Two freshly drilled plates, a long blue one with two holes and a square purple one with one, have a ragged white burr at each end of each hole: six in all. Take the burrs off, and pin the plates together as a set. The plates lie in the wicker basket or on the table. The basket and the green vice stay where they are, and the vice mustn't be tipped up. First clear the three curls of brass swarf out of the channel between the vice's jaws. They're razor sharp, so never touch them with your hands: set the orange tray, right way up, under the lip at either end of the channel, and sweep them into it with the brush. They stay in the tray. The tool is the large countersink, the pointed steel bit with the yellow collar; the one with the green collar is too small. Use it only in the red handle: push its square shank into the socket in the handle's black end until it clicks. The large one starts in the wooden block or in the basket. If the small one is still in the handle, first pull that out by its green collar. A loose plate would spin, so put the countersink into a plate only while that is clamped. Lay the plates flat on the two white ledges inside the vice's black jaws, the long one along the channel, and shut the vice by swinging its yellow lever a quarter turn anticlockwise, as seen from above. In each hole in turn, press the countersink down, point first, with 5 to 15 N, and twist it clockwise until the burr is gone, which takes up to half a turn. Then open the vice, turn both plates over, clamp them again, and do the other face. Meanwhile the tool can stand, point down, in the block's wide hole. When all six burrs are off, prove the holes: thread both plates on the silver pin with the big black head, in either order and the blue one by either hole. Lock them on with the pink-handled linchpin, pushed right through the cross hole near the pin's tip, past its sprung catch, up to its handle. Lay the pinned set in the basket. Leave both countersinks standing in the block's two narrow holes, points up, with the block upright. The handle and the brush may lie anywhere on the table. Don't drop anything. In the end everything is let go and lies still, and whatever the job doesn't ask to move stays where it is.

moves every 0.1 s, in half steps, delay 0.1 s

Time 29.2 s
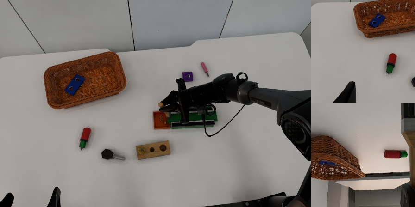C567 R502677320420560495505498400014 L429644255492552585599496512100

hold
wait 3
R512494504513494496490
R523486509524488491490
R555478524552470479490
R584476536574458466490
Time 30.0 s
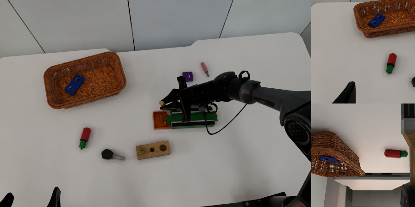C567 R505674321422562496511508401014 L429644255492552585599496512100

R611486557590446452490
R625496573597442445490
R635518588592436437490
R639532599589434430490
R640548609580432425490
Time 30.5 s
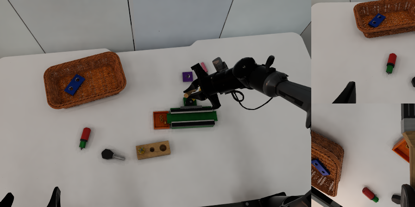C567 R526673332443582509554546429014 L429644255492552585599496512100

R641562614572428422490
R635586613558428422490
R629602610548426422490
R615616598536430431490
R602622588527432437490
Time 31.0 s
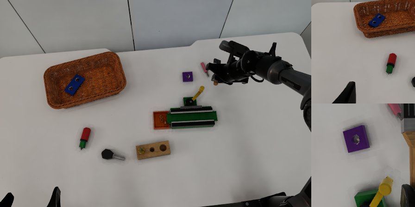C567 R553688353479594526595526485014 L429644255492552585599496512100

R570612563519448456490
R544600543513464469490
R518572527510480485490
R503550519509490493490
R498528514508494497490
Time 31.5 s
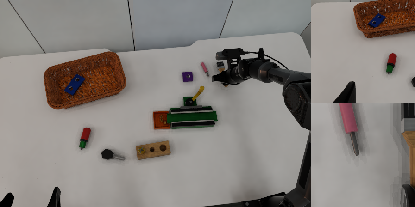C567 R566708361494596528599502513014 L429644255492552585599496512100

R498516514508496499490
R496508512506496501490
R497506510506498501490
R497504510
R497504510
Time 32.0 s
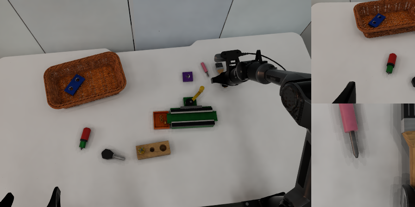C567 R566711361494595530599501516014 L429644255492552585599496512100

R497506508
R497504506
R497502504
hold
hold
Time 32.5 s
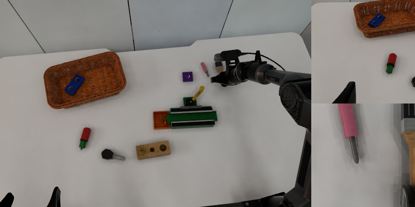C567 R566711362494595532599501516014 L429644255492552585599496512100

hold
hold
R500502498498500500523
R500502500498500500523
R500500500500500500518
hold
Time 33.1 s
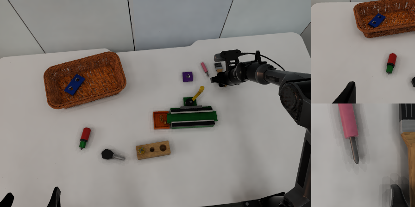C567 R566711363494595532599501516034 L429644255492552585599496512100

hold
hold
hold
R500494498 L501490506498502502460
R501490496 L500480512493504503460
R501474490 L501456533487510508470
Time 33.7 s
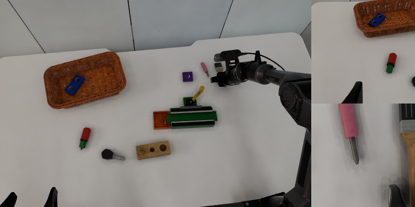C567 R566711363494595532599501516035 L429644255492554584599496512066

R502458484 L500432553482514512489
R503444476 L500424581480518513500
R504440470 L497424601478520511500
R502454472 L495440620478522509500
R501468478 L493454634478522509500
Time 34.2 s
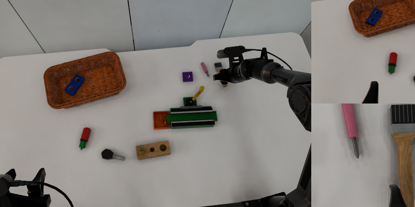C567 R566701361494594534599501516035 L429632270496568573600505501056

R499486482 L491476646478522509500
R498496484 L487492656479522507500
R498500486 L484516661479522507500
R498500488 L484534665481524505500
R497498490 L482560663481522505500
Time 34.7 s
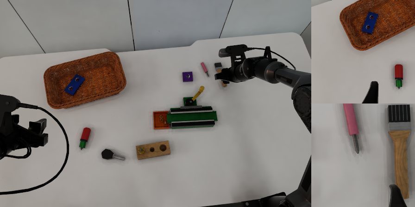C567 R567700360494594533599501516035 L425634300503582558598508484056

R497498492 L481578661481522503500
R497498493 L480594651484520502500
L479608641484520502500
L481622627486518500500
L483632617486518500500
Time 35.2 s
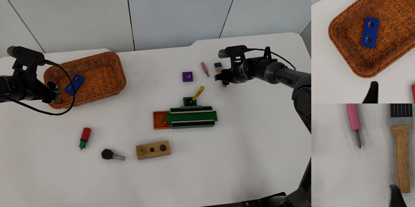C567 R566699358494594532599501515035 L422653327509589544595506470056

L485642603488518500500
L486650593488516500500
L489646573490516499500
L491640561490514499500
L494596542494510497500
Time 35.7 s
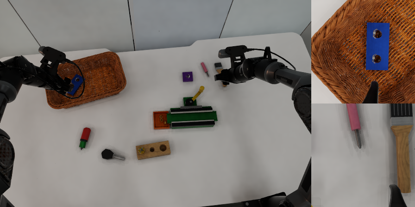C567 R566699358494594532599501515035 L419685344514594531591501458056

L496558528
L497520518
L498500516
L498494514
L499494510
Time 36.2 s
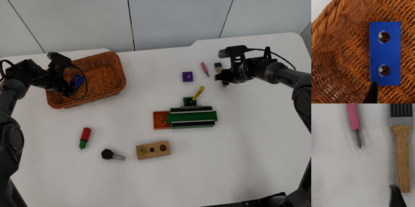C567 R566699358494594532599501515035 L418696347515595528589499455056

L499494508
L499496508
L499496508
L499496506
hold
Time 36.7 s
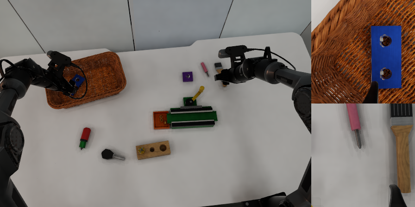C567 R566699358494594532599501515035 L418696348516594529589499455056

hold
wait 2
L499506506
L498512512
L497526524500502500500
L495538532500502500500
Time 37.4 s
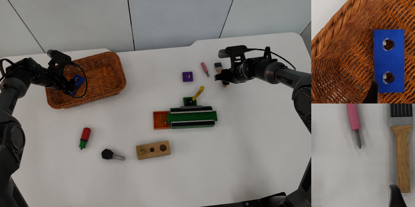C567 R566699358494594532599501515035 L418697351516594530589500455056

L500544530
L505548523500502500500
L508544515
L510538514
L510526512
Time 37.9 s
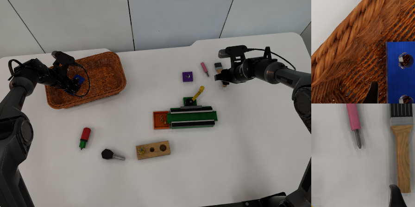C567 R566699358494594532599501515035 L417707355516594530589499455056

L511514508
L511504506
L510500503
L510498503
L508500501
L508500501
L508500501
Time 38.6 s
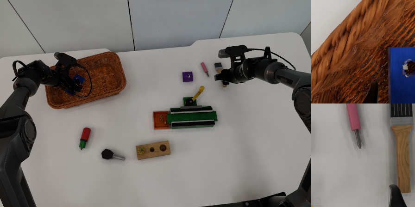C567 R566699358494594532599501515035 L418709356516594530589500455056

L504500501500502500460
L502500500500500500460
L500500500500500500460
L500500500500500500460
L500500500500500500460
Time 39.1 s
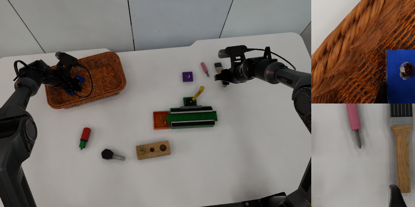C567 R566699358494594532599501515035 L419709356516594530589500454040

L500500500500500500460
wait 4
R490496497497510508540 L500494500
R481494491494520515540 L500488500
R449480478483542532540 L502464498
R422470468475560549531 L507440497
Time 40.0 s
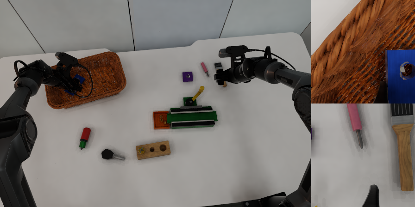C567 R565699358492595531599505509074 L419709356516594530589500454040

R395454460465572562519 L535412493500498486490
R380444460460576569507 L564392491501494476490
R368428463455576572500 L606386483502490460490
R362418464453572574500 L640388472500488445490
R360404465449566575500 L659392463497486437490
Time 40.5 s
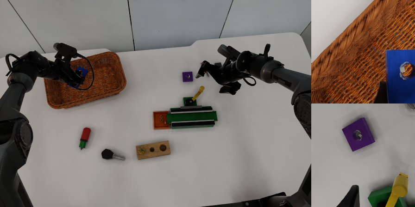C567 R544690349466592517581538456099 L429692356527591533590489457040

R362394466447560575500 L664392457496486433490
R367382466445552575500 L663386453492484428490
R371374467445544575500 L657382450491484426490
R381364469443538574500 L651374447489484422490
R387356469443532574500 L650370445486482417490
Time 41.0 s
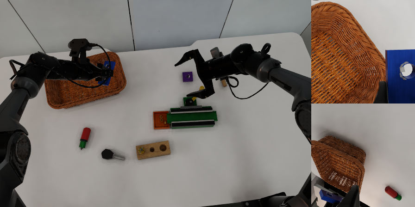C567 R518669342430571507534542416099 L460672349560571537580449469040

R403356472445524569500 L635370447484480417490
R415358473450518565500 L621372449480480416490
R442392481465512547500 L582400462485486437490
R463424491477508533500 L552428473490490456490
R480458499489504517500 L525456483496496475490
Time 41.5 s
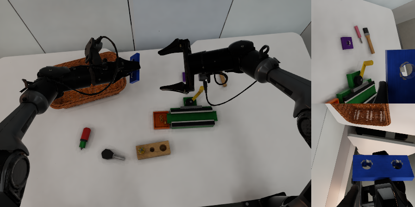C567 R501646336408539502505518402099 L484651342581540543550414487040

R490476503497500510500 L512474486498500486490
R493482503499500506500 L506480489499504492490
R495484503501500506500 L506482489501504496490
R495484503 L506482489501504496490
R495486503 L506482489501504496490
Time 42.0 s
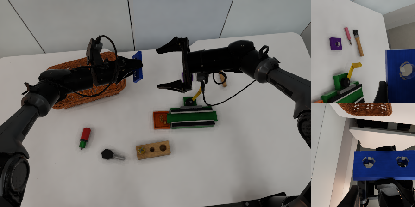C567 R500643336407536503503515401099 L485649342582536545544411490040

R496488501 L506486489501504496490
R498492502 L503490490
R498496500 L503496494
hold
hold
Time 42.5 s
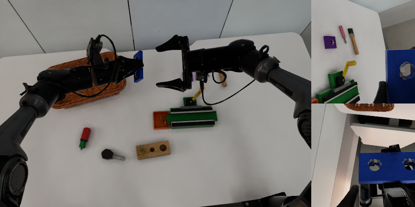C567 R499642337406534503503515401099 L486646340583534543543410489040

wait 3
R493504503500498502500
R487508506499498506500
R470516514498498512500
R455530520498496516500
R447534517496498512500
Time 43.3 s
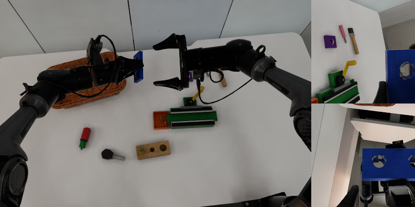C567 R495642338404528502503517401099 L486647340583534543543410489040

R446530510497498508500
R451522505
R457520506
R471520508
R482520510
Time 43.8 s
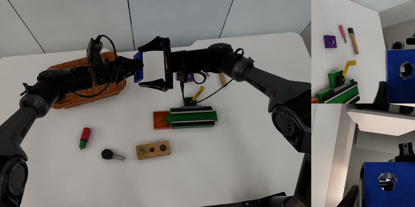C567 R485645338403524499505517402099 L486647340583534543543410489040

R493518509
R499516510
R501516510
R501516510
R501516510
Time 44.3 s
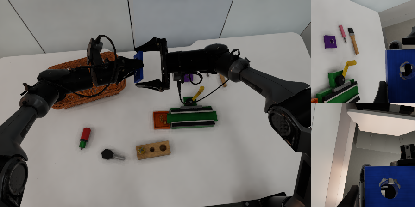C567 R484646339403524499505517401099 L486646340583534543543410489040

R501514508
R501508504498502500460
R500502502498502500460
R500500502500500500460
R500500500500500500460
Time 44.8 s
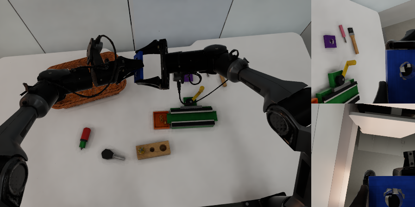C567 R484647339403525501504516401084 L486647340584534543543410489040

R500500500500500500460
R500500500500500500460
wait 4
L498500502500500500516
L500500502500500500516
L500500502500500500514
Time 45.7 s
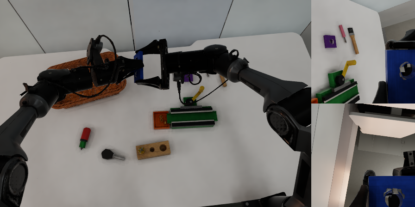C567 R484648340403525501503516401084 L486646340584534543542410489054

hold
R500496498
R500496498
R500496498
R500496498 L492500497
R500496498 L487498494
L468492483
L453486473
L443490461497500506500
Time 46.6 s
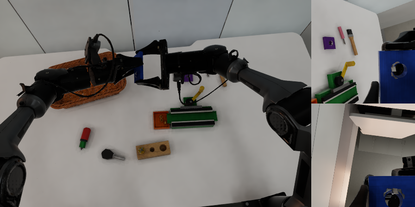C567 R484648340403526501503515401084 L483644339583533544542410488055

L440498453497502510500
R505514493506502489490 L439528432492500527500
R512530488513506478490 L436554414488498543500
R538576473532512450490 L420576397487492561500
R562616463547514424490 L403586391489488573500
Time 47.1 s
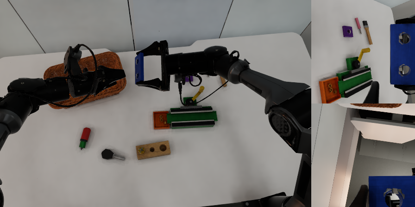C567 R486650338405531504502519402084 L472646328577547543555417491055

R595642459560510406490 L384584392495486578500
R616648464567504399490 L372578394500484581500
R635640473572494395490 L361566399508484582500
R644628481574486396490 L355556400516486583500
R645608489574476396490 L360542409523488580500
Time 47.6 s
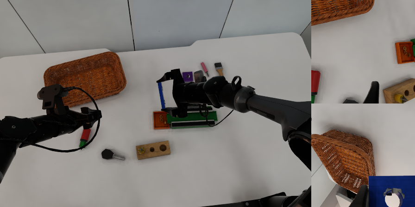C567 R508679328445578530527550418084 L448659302535580549592462496055

R644592495574468394490 L370530418527492577500
R631570501574460396490 L407516446522494558500
R618556505572452397490 L438508469517498539500
R594546506569442399490 L465502489509498520500
R576538503567436401490 L482502497507498509500
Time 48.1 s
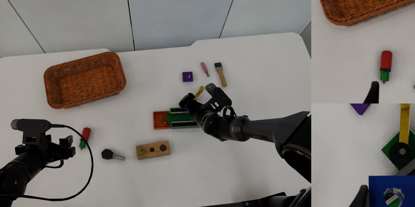C567 R534694325490580559579543456084 L431663290505580559600497495055

R549528499562432410490 L490502501503498505500
R527522494556432419490 L492504501
R509512495541446441490 L492504501
R501506496530462462490 L494504501
R498500500517478480490 L494504501
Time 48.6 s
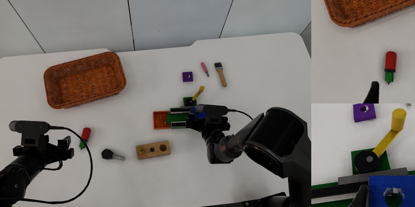C567 R540699324497562578600507498084 L430663290504580560600498496055

R500500500510488489490 L496504499
R500500498507492493490
R500500498505494493490
R500500498505494495490
R502500498505494495490
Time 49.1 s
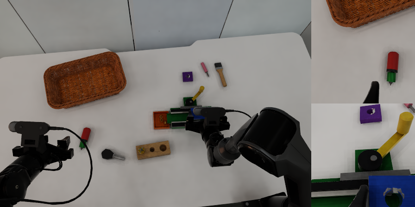C567 R540699324496559580600503503084 L430663290503579561600499496055

R502500500505496497490
hold
hold
hold
hold
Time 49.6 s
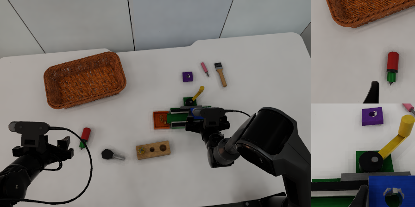C567 R540699325495557582600501505084 L430663290503579561600499496055

R500504498
R498506498502498500490
R498514498
R496518499504496503490
R498516500
R498512502
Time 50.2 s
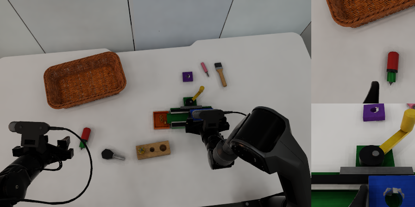C567 R539701324493556582600500508084 L430663290503579561600499496055

R500506500
hold
R500502498
R501500496
hold
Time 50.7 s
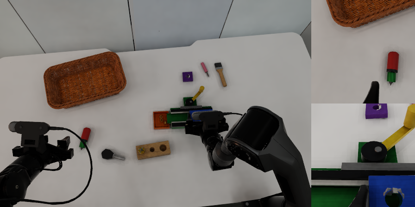C567 R539702324492556583600500509084 L430663290503579561600499496055

hold
R502502498496504501490
R502504498492504501490
R502506500484504500490
R502510502478502499490
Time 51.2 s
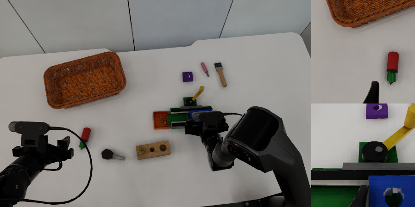C567 R539702324493557582600501508084 L430663290503579561600499496055

R502512502474500498490
R500514500472500498490
R498512500478500499490
R496508499484498500490
R496506499490498501490
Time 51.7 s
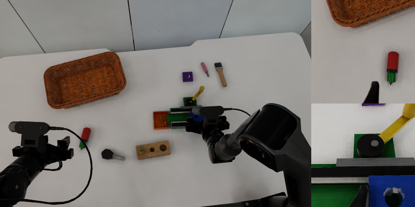C567 R540703324494567574600501507084 L430663290503579561600499496055

R496504499492498501490
R496504499494498501490
R496504499494498499490
R496504499
R496504497
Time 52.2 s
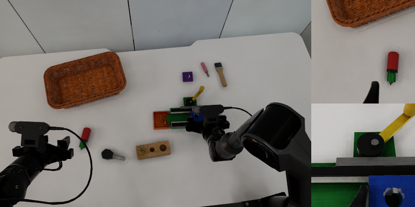C567 R540704324494568573600501507084 L430663290503579561600499496055

R498502498
hold
hold
R498502500500502502516
R498502500500502502516
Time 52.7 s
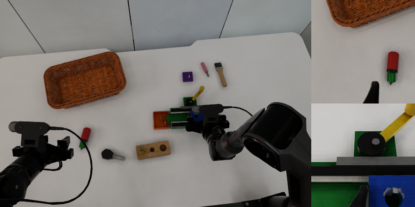C567 R540704324494569572600501508084 L430663290503579561600499496055

R498502500500502500514
hold
R501496504
R503496505
R503496505
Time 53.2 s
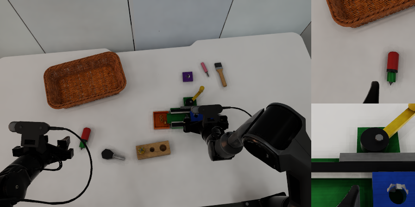C567 R539704323494570571600501508098 L430663290503579561600499496055

R502492498
R503486492504498499500
R506472475
R508456457505496497500
R496450455500496502500
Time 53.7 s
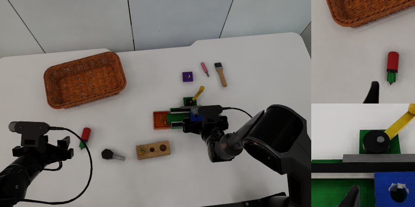C567 R539701321493569572600501508098 L430663290503579561600499496055

R485450463497496510500
R440452493484492526500
R401452516474486539500
R373440542465478543460
R365426563464474541460
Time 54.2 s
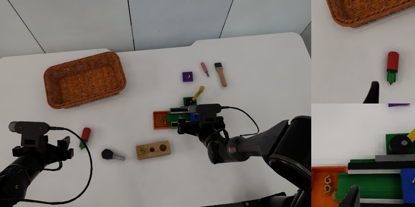C567 R529692319480572566598516511092 L430663290503579561600499496055

R395430580464474525471
R426438590464474511490
R479468602465480489500
R520500610464486470500
R572540614464498454500
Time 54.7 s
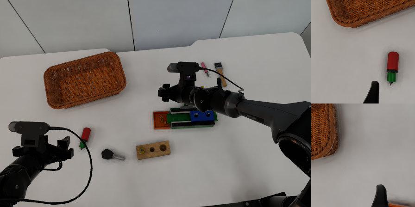C567 R509680342461582542592534518056 L430663290503579561600499496055

R605562614463508446500
R621574599467516447500
R625578583471518449500
R598556551479514463500
R569536528486510474500
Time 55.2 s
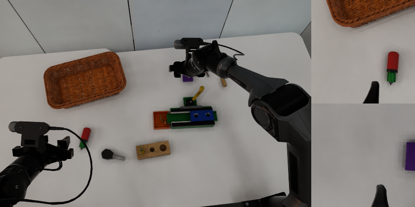C567 R529695362492597524600507506056 L430663290503579561600499496055

R539512512492506485500
R520500505497502492500
R514496502
R512496500
R512496500
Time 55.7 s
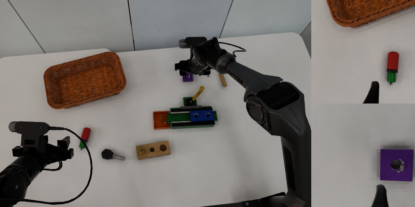C567 R532697363497598522600502504056 L430663290503579561600499496055

R512496500
R510496499
R506496499
R504496501
R502496500
